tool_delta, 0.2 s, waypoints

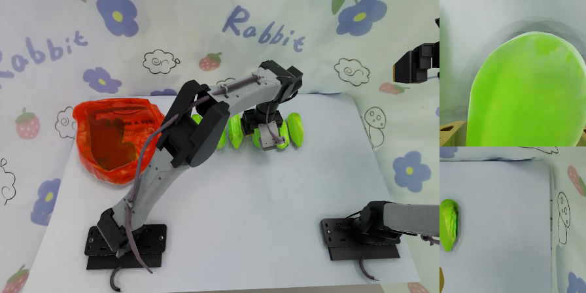R 438 331 343, 0 89 46, 100 -1 3, 94. L 147 617 373, 2 100 3, -97 3 -25, 58. Camera 640, 3 89 45, 100 -3 0

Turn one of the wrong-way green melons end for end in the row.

R500500500 L499500500500500500495
